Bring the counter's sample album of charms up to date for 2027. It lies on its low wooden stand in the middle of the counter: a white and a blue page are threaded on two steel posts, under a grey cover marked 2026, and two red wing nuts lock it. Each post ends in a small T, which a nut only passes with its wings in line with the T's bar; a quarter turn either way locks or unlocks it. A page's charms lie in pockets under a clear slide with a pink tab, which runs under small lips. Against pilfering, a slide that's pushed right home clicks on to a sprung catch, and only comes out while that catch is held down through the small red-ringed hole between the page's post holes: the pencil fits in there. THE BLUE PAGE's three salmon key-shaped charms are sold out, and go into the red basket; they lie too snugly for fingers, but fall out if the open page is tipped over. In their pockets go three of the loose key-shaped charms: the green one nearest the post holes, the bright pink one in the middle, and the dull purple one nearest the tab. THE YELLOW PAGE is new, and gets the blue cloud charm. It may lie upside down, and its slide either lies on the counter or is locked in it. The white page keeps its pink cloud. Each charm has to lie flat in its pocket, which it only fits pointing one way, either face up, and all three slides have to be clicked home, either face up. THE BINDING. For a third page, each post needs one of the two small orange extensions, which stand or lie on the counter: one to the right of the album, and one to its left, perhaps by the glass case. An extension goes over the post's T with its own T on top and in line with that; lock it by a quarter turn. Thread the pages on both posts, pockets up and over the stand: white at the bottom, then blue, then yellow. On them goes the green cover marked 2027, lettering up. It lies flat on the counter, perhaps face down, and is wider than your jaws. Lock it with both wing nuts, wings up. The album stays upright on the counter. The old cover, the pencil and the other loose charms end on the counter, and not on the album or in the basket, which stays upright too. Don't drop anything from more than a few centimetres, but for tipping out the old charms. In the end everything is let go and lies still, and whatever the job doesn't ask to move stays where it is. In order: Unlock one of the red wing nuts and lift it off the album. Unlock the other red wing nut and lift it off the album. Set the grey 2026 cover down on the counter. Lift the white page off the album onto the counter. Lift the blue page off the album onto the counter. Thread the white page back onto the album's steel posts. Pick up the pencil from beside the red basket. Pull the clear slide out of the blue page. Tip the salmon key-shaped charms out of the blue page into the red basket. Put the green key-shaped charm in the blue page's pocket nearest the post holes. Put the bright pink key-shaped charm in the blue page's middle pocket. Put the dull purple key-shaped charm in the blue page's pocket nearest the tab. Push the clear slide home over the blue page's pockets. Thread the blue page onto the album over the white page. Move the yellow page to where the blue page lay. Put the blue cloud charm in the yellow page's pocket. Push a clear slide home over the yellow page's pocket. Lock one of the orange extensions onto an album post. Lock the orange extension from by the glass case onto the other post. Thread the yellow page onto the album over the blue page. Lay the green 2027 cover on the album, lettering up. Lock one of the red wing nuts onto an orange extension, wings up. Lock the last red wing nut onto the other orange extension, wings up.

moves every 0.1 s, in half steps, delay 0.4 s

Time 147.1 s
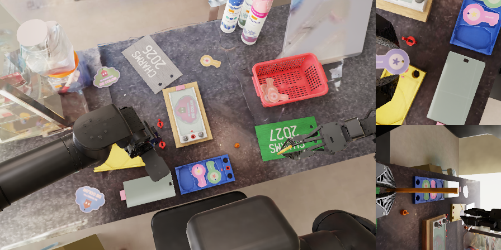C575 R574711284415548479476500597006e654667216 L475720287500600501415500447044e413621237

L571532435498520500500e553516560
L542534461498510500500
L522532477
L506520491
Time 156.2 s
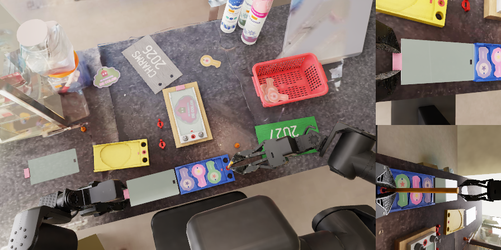C575 R537726275415548478475501597006e655664238 L456732254541590511526500403030e408663167

R500508502
R502508500
R504508501
R504508501
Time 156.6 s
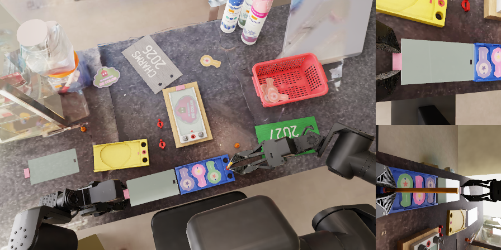C575 R537728275415547477475501597006e655665239 L456732254541590511526500403030e408663167

R504508501
R504508501
R504508501
R504508501
R504508501
R504508501
R504508501
R504508501
R504508501
R504508501 L508500502
R504508501 L517500504
R504508501 L524498504
R504508501 L524498504
R504508501 L526498504
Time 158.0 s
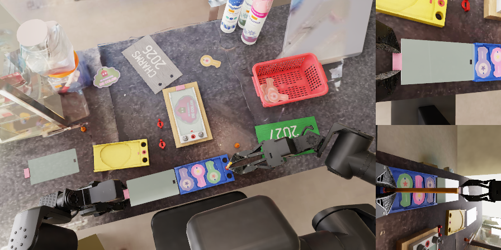C575 R537728275415547477474500597006e654665239 L456732254541590511526500403030e408663167

R504508501 L525498506
R504508501 L532498506
R504508501 L537498507
R504508501 L543498508
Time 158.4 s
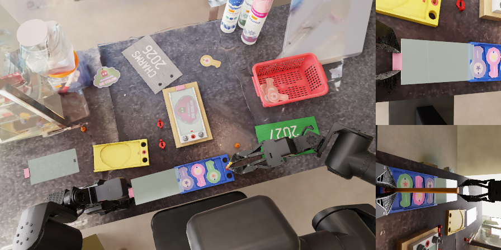C575 R537728275415547477474500597006e654665239 L460732255541590511526500404030e405661171

R504508501 L549498512
R502508500 L549498512
R502508499 L542498512
R504508499 L544498513
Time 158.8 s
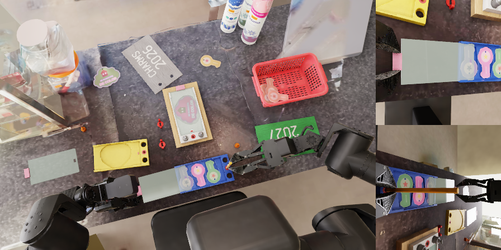C575 R537728275415547477474500597006e654665239 L467732257541590511527499404030e402657180

R504508499 L544498513
R504508499 L544500513
R504508499 L544500513
R504508499 L536500511
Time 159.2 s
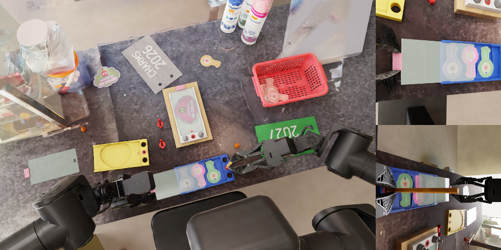C575 R537728275415547477474500597006e654665239 L478732259542590511527499404030e399641198

R502508499 L531500509
R502508499 L529500507
R504508499 L529500507
R504508499 L527498507
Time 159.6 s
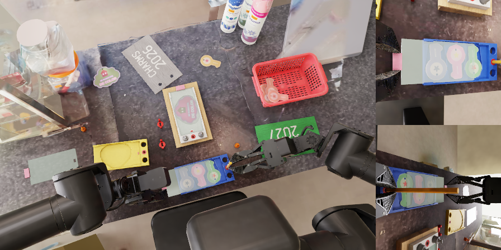C575 R537728275415547478475500597006e654665239 L486732261541591511526500404030e401630215

R504508499 L525498506
R504508499 L525498506
R502508500 L525500506
R502508500 L517498504
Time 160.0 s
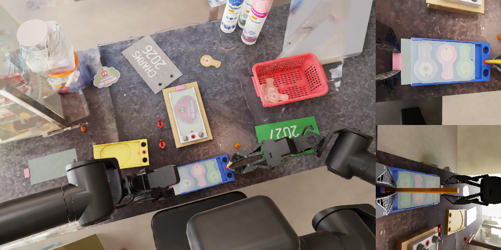C575 R537728275415547478475500597006e654665239 L491733263541591511526500403030e405627223

R504508499 L510496502
R504508499 L510496502
R504508499 L510496502
R502508499 L510496502
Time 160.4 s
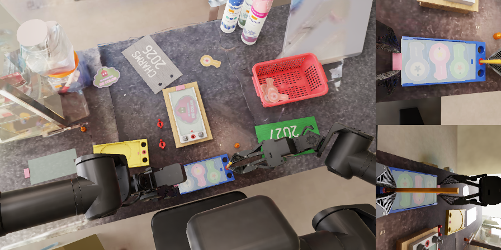C575 R537728275415547477474500597006e654665239 L494733264540591510526500403030e407626229

R502508499 L510496502
R502508499 L510496502
R502508499 L510496502
R502508499 L510496502
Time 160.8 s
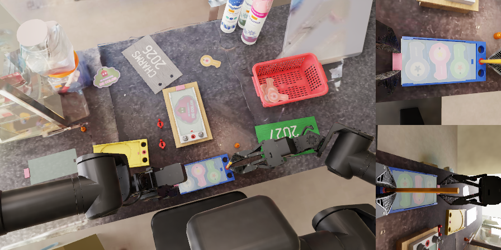C575 R537728275415547477475500597006e655665239 L495733264540591510526500403030e407626229

R502508499 L510496502
R502508499 L510496502
R502508499 L510496502
R502508499 L510496502
R502496499 L510496502
R502484499 L510496502
R502476499 L508496502
R499472498 L504498501
R499482496
R499492496
R499496498
R496496499
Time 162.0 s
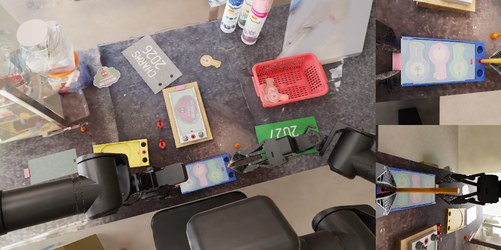C575 R538725276415548478475501597006e655663239 L496733264541590511526500403030e407626229

R496496499
R499496498
hold
R499496498
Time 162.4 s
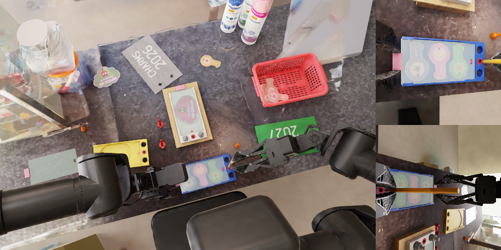C575 R538724275415548478475501597006e655663238 L496733264541590511526500403030e407626229

R496496499
R496496499
hold
hold
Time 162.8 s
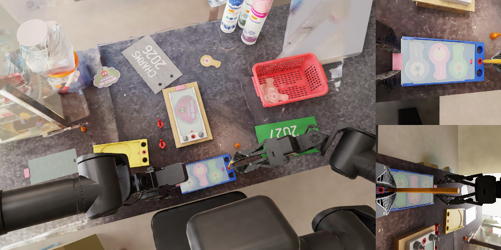C575 R538724275415548478475501597006e655663238 L496733264541590511526500403030e407626229

hold
L500500500502500500515
L500500500502500500515
L498500500500500500512
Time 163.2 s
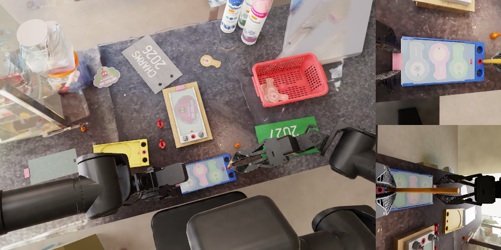C575 R537724275415548478475501597006e655663238 L496733264541590511526500403030e407626229

L498500501500500500505
hold
hold
hold
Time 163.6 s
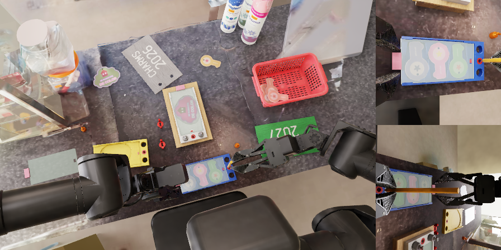C575 R537724275415548478475501597006e655663238 L496733264541590511525500403040e407626229

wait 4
R500486500 L500476500
R500472500 L500452500
R502456500 L513454507501500506540
R504448501 L524468512499500512540
R523458508 L554490521496502526540
R542472514 L581506530493502537525
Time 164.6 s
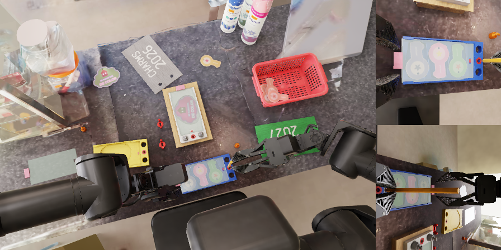C575 R537722275415548477475501597006e655663238 L496730264541590510526499403043e409624230

R576476527 L596514529492506541513
R603476535 L598514530492504543506
R602478537 L576510525494504532500
R594480535 L556506524497504520500e590546546
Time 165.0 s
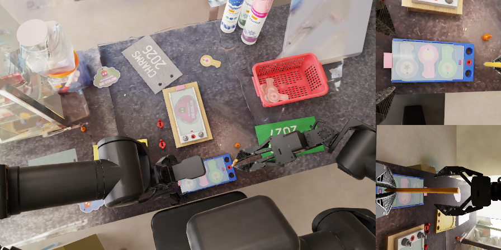C575 R540713275415548476474501596006e656664232 L503725266528596507528499404085e424613243

R568484525 L524502510498500510500e520558536
R547490520e494514484 L524504495
R524494510e494514492 L507500496
R508498508 Le497510505
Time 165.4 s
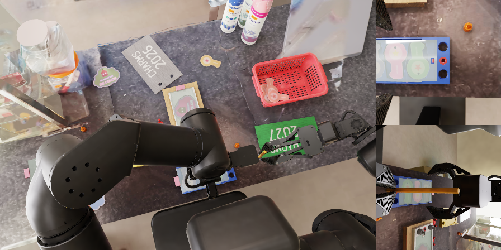C575 R559708280415548476473501596006e655666221 L519727271502600501526501403094e462606262

R503500503 Le497510505
L503500497
hold
hold
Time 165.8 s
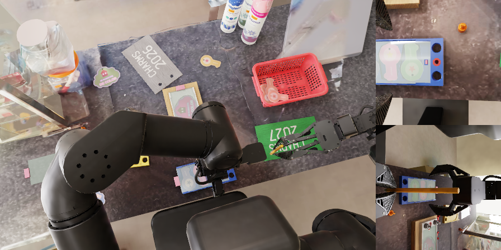C575 R567706283415547477475501597006e654668218 L522728271500600500526500403094e464612266

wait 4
L500522498
L502544499
L501548496
L500540498e491558520
L500532500e485562519
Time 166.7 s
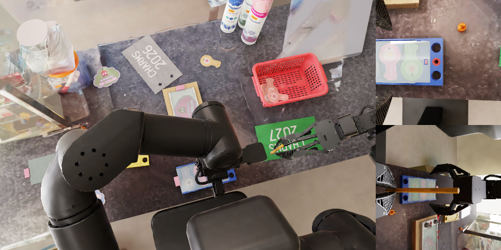C575 R567706283415548478475501597006e654668218 L522728271501600500526500403094e464614267

L505528495
L502514499
L500504502
hold
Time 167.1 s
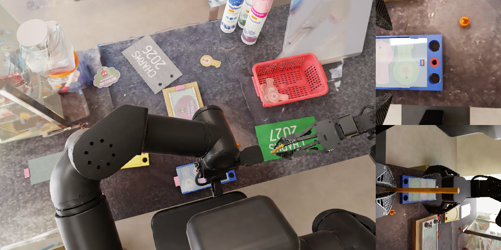C575 R567706283415548478475501597006e654668218 L522736271500600501526501403094e464621270

hold
hold
hold
L500502502500500500475
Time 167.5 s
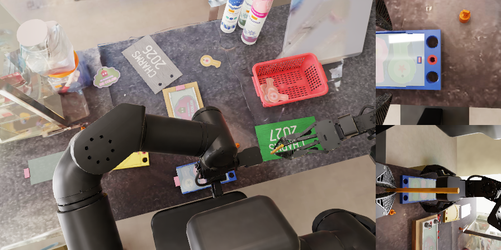C575 R567706283415548478475501597006e654668218 L522739271500600500526500403094e462626271

L500502500500500500475
L500500498500500500479
L500498500500500502483
L500498500500500502483
L500498500500500500483
hold
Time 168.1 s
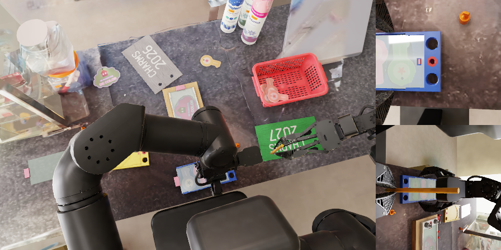C575 R567706283415548478475501597006e654668218 L522739271501600500526500403088e462626271

hold
hold
hold
hold
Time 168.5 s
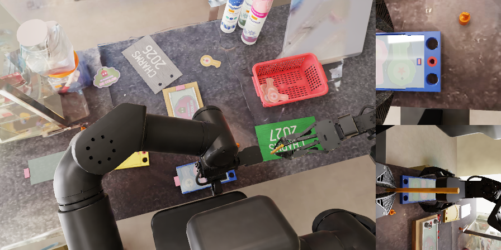C575 R567706283415548478475501597006e654668218 L522739271500600500526500403088e463625271

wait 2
L500474498
L500448500
L500424510502506500490
L499414514502508500490e485466486
L491416537502528499490e475492492
L487424561501546496490
L484448572500556498490
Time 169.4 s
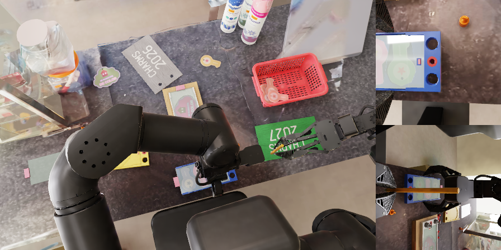C575 R567706283415548478475501597006e654668218 L522732271500600499525499403088e462622270

L483472572499566498490e453466474
L470482583498580500490e449432457
L445480600503594505490e442432451
L424488601502602511490e442458459
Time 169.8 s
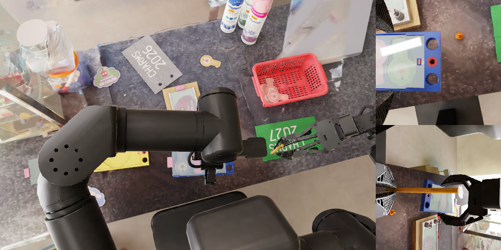C575 R567706283415548478475501597006e654668218 L518717280499600500502500400088e457620268

L415496597501600515490e448490475
L414506601503592515490e461520493
L426512601502584511490
L440520593501574506490
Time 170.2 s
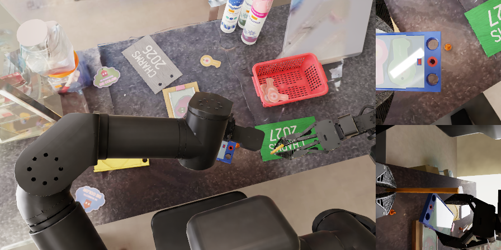C575 R567706283415548478475501597006e654668218 L520714294506600500462503407088e449616264

L452524589501566502490e508566527
L467522566500546502490e514560526
L486518542498526500490
L499508520500512498490
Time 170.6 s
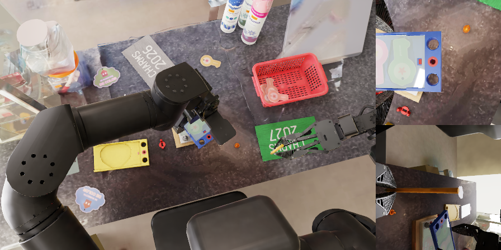C575 R567706283415548478475501597006e654668218 L509714311501600500416501446088e444619263

L500504508
hold
hold
hold
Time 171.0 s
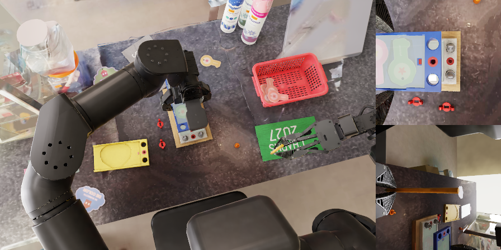C575 R567706283415548478475501597006e654668218 L503718322499600500403499475088e446628267

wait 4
L507506481
L511512462
L509518461
L504522474
L501524488e490520500
L499526494e493528502
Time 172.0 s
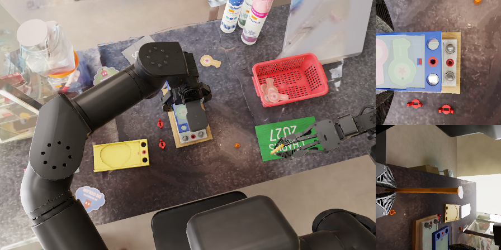C575 R567706283415548478475501597006e654668218 L504719320500600501403500474088e445628267

L501516496
L501506496
hold
hold
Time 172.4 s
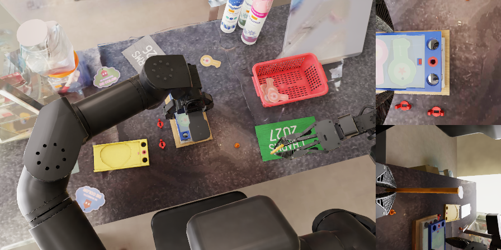C575 R567706283415548478475501597006e654668218 L505723316500600501403500475088e443629266

L498502500
L498504500
L498506500
L498506500
L498506500
L498506500e494516501
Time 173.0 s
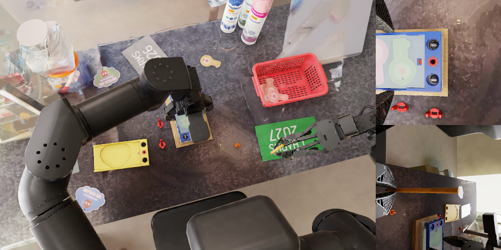C575 R567706283415548478475501597006e654668218 L505724316500600501403500475088e443631266

L498508500e494518501
L500508500
L500510500
L500514502
